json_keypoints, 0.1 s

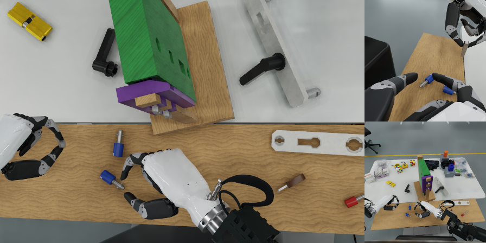R 243 85 127, -28 89 -37, 94 34 10, 21, tips -3 115 203, -4 157 209, -13 120 143, -34 125 144, -52 130 146. L 301 215 111, 11 -68 -73, 98 -4 18, 9, tips 11 121 203, 12 151 207, 20 119 144, 41 125 145, 59 131 146. Camera 317 -162 859, 6 22 -97, 12 -97 -21
{"right": {"points": [276.8, -20.8, 172.1, 224.1, 78.5, 125.4, 262.8, 92.4, 129.6], "thumb": [-3.2, 115.0, 203.4], "index": [-3.9, 157.1, 209.0], "middle": [-12.8, 120.2, 143.4], "ring": [-33.8, 124.5, 144.4], "little": [-51.9, 130.4, 146.2]}, "left": {"points": [288.6, 296.6, 198.4, 315.8, 214.5, 114.0, 287.1, 215.5, 108.8], "thumb": [10.8, 120.8, 203.3], "index": [12.0, 151.3, 207.1], "middle": [20.2, 119.3, 144.0], "ring": [40.6, 125.4, 144.9], "little": [58.5, 130.7, 145.6]}}

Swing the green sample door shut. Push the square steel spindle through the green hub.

{"right": {"points": [276.2, -21.0, 172.0, 220.5, 77.3, 124.9, 266.4, 93.6, 129.8], "thumb": [-3.3, 115.8, 203.2], "index": [-3.9, 156.4, 208.7]}, "left": {"points": [270.6, 278.3, 196.2, 295.8, 189.1, 119.3, 276.1, 188.6, 116.1], "thumb": [10.8, 120.2, 203.5], "index": [12.0, 151.6, 207.3], "middle": [20.2, 119.3, 143.8]}}
